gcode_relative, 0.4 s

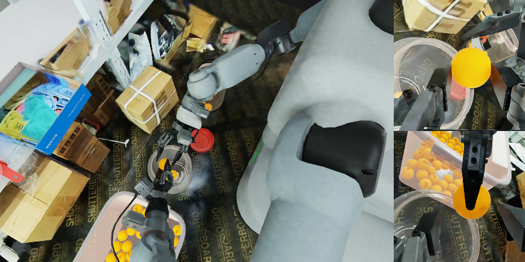R 314 256 279, 3 85 -53, 76 33 57, 61. L 311 268 280, 45 -79 -43, -41 -60 69, 37. Camera 114 382 1009, 20 -36 -91, -87 -49 0

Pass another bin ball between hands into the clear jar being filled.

T1 G91 G1 X0.0 Y0.0 Z0.0 A0.0 B0.0 C0.0 S62.3
T2 G91 G1 X1.0 Y-5.5 Z-3.1 A0.0 B0.0 C0.0 S31.9
